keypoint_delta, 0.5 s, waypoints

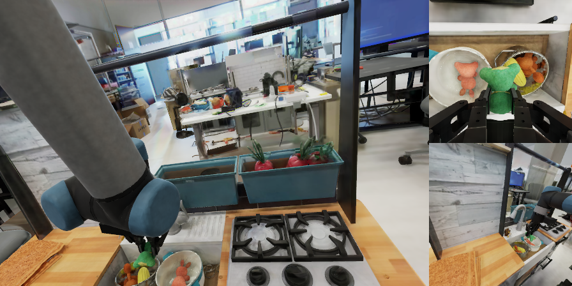R -264 419 399, -18 98 3, -97 -18 17, 24. Camera 625, -8 38 92, 98 21 0

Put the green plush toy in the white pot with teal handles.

R574537486467494508514501500
